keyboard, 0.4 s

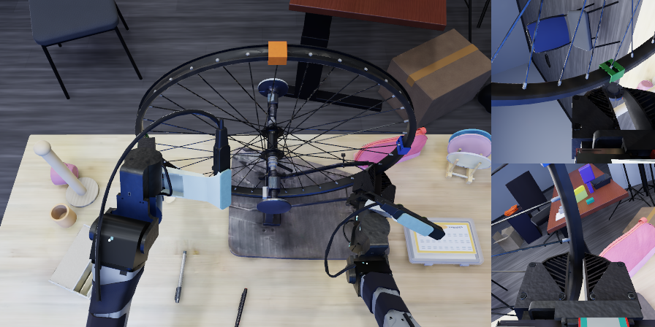R 294 861 452, 30 -2 95, 86 43 -26, 18. L -215 701 410, -18 49 85, -3 86 -50, 28. Camera 1117, -2 88 48, 100 3 0

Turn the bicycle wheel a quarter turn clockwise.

R> x4 L> x6
